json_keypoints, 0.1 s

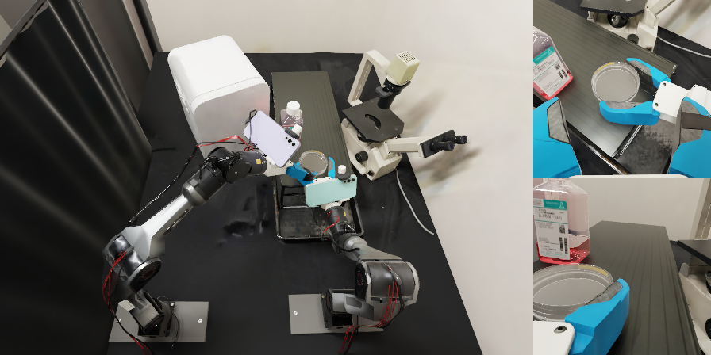R 432 -233 193, 99 10 -11, 10 -99 0, 99. L 375 -170 289, 46 -64 -61, -81 -58 1, 124. Camera -111 -38 964, 53 -3 -84, -4 -100 1
{"right": {"points": [313.2, -245.7, 205.3, 425.6, -174.0, 192.4, 438.1, -292.6, 192.8]}, "left": {"points": [319.7, -92.3, 362.6, 316.5, -211.5, 289.5, 432.9, -127.6, 288.4]}}

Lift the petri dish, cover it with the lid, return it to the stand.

{"right": {"points": [312.0, -247.3, 199.0, 424.8, -178.2, 185.7, 436.5, -292.0, 185.7]}, "left": {"points": [313.4, -78.7, 370.8, 315.0, -200.5, 300.4, 430.9, -110.6, 300.5]}}
